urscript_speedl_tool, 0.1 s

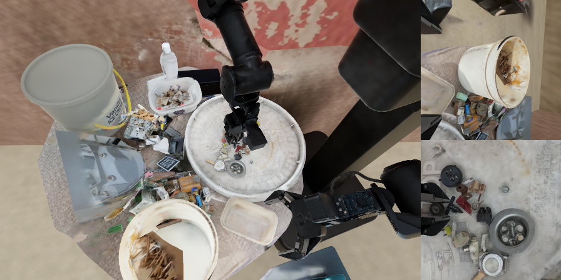R 84 754 453, -11 99 -3, -93 -11 -35, 20. L 137 600 113, -80 59 -12, -17 -4 99, 107. Camera 780, 0 86 51, 100 0 0

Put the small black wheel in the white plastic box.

speedl(in_tool([0.005, 0.005, -0.009, 0.00, 0.00, 0.00]), a=5) # right
rq_move(232) # right
speedl(in_tool([0.000, 0.000, 0.000, 0.00, 0.00, 0.00]), a=5) # left
rq_move(0) # left
